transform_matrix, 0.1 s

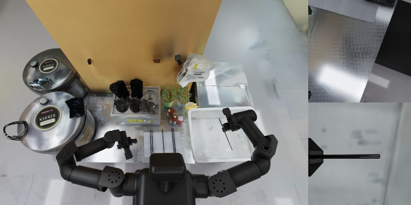R 391 -493 132, 1 0 -100, 23 -97 0, 6. L 261 261 127, 0 -1 -100, -35 93 -1, 107. Camera 13 38 1380, 44 2 -90, 2 -100 -2
right matrix: 0.974 0.228 0.005 0.391 0.228 -0.974 0.001 -0.493 0.005 0.000 -1.000 0.132; gripper: 0.006
left matrix: -0.935 -0.355 0.001 0.261 -0.355 0.935 -0.008 0.261 0.002 -0.008 -1.000 0.127; gripper: 0.107

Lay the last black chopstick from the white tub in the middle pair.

right matrix: 0.974 0.226 0.004 0.388 0.226 -0.974 0.002 -0.487 0.004 -0.001 -1.000 0.136; gripper: 0.000
left matrix: -0.935 -0.355 0.001 0.260 -0.355 0.935 -0.008 0.260 0.002 -0.008 -1.000 0.127
